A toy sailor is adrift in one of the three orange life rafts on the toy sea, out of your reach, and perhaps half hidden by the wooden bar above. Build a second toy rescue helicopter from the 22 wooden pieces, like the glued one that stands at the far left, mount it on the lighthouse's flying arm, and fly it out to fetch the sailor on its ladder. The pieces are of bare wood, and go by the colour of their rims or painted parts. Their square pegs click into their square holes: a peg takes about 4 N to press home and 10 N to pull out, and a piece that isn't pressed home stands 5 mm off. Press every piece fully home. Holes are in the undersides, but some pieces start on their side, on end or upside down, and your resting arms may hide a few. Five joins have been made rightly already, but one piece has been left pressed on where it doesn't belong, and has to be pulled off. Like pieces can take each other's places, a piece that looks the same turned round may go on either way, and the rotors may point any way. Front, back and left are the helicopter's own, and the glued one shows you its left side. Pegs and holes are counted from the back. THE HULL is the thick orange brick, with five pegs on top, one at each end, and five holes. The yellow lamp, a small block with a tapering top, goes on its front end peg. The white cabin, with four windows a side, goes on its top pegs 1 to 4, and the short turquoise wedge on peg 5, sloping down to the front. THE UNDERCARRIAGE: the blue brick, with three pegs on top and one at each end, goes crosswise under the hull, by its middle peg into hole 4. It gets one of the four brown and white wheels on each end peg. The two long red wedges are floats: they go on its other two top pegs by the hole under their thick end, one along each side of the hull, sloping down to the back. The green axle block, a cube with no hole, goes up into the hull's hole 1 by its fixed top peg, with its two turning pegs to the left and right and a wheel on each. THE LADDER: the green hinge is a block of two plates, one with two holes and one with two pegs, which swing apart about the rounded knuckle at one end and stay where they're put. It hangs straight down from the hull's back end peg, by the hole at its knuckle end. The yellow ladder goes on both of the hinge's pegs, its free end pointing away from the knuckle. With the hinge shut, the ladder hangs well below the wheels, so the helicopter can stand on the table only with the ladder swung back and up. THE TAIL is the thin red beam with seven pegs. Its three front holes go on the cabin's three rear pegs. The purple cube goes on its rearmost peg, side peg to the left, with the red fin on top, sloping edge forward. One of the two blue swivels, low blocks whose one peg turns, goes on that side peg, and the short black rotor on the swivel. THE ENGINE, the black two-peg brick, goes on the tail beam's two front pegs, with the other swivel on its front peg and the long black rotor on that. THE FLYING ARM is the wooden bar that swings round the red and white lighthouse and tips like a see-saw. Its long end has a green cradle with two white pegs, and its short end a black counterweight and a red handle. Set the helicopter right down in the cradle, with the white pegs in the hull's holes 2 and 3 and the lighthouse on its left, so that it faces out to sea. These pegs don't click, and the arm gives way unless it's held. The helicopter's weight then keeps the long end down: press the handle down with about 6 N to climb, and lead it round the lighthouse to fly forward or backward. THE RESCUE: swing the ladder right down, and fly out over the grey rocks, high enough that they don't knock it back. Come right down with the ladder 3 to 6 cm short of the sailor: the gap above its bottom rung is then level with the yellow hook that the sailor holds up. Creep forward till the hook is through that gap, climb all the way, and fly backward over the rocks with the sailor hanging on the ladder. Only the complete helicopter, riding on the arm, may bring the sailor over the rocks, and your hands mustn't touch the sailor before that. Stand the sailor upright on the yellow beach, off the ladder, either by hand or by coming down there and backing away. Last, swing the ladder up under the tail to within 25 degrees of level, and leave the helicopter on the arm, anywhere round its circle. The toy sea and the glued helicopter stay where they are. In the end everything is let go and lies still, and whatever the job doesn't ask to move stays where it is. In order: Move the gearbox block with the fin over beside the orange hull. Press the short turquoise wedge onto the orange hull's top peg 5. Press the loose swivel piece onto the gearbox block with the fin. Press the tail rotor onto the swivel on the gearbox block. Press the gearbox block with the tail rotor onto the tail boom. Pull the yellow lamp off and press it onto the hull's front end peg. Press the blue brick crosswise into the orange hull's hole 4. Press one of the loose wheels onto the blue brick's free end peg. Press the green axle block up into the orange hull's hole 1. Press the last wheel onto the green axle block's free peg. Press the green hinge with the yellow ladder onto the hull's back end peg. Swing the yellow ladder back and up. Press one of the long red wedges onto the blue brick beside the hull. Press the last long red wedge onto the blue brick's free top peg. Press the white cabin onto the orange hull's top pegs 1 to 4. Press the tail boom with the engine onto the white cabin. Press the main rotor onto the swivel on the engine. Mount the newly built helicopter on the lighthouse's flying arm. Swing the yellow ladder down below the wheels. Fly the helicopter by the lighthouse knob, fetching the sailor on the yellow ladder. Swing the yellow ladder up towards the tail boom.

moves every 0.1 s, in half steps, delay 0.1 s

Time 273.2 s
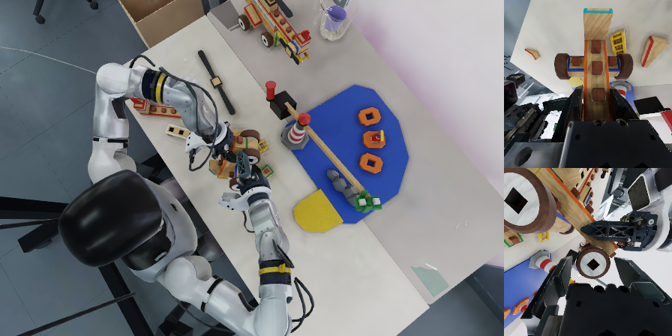C579 R498675290476541588456415528063e510638207 L490685292540587470500533594032e434636320

R504500503 L498500492
R504500503 L499500494
R504500503 L498500496
R504498495
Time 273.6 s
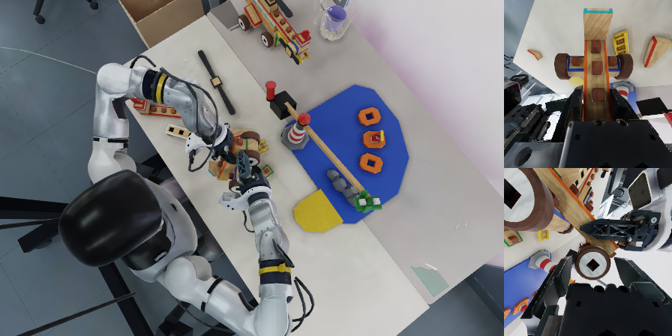C579 R498675290476541588455415528063e510638207 L490685292539586469501534594032e434636320

R503494489
R506488477
R505484466
R508480455
